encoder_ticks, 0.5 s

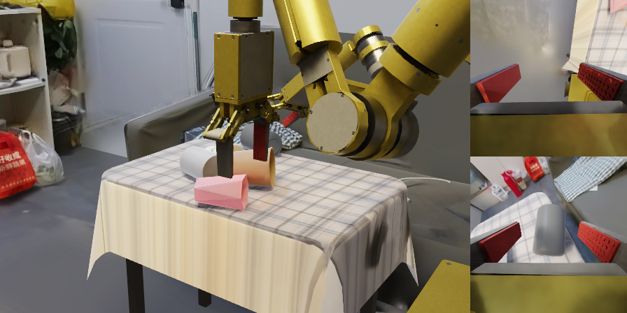R joints -59 110 -151 58 -27 -73 -84, 686 -93 88, 74 -7 -67, -34 -90 -28, 83. L joints -122 -84 108 -117 -25 144 -33, 407 436 166, 0 1 -100, 1 -100 -1, 83. Camera -19 1060 428, 55 -78 -31, -82 -58 0
1380,3298,330,2706,1739,1218,1094,83,658,1096,3278,721,1767,3683,1673,83

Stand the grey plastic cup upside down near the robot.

1393,3346,329,2514,1702,1336,1184,83,658,1096,3278,721,1767,3683,1673,83
